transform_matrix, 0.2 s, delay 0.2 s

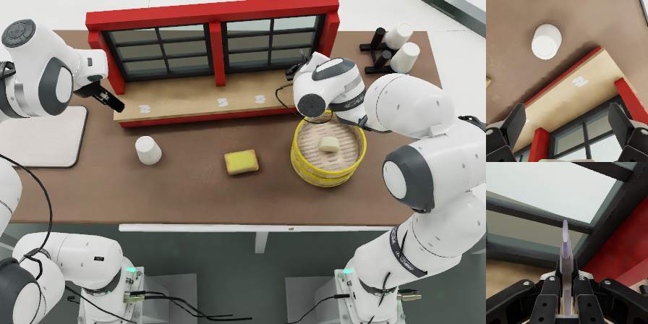R 639 -217 155, 85 -8 -52, 10 -94 31, 11. L 407 349 276, 20 -15 -97, 59 81 0, 88. Camera -175 -22 1135, 42 1 -91, 0 -100 -1
right matrix: 0.513 0.104 0.852 0.639 0.319 -0.945 -0.076 -0.217 0.797 0.310 -0.518 0.155; gripper: 0.011
left matrix: -0.780 0.592 0.203 0.407 0.572 0.806 -0.151 0.349 -0.253 -0.002 -0.968 0.276; gripper: 0.088

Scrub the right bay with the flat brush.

right matrix: 0.524 0.091 0.847 0.637 0.303 -0.949 -0.085 -0.169 0.796 0.302 -0.525 0.147; gripper: 0.000
left matrix: -0.780 0.592 0.204 0.407 0.573 0.806 -0.151 0.349 -0.253 -0.001 -0.967 0.276
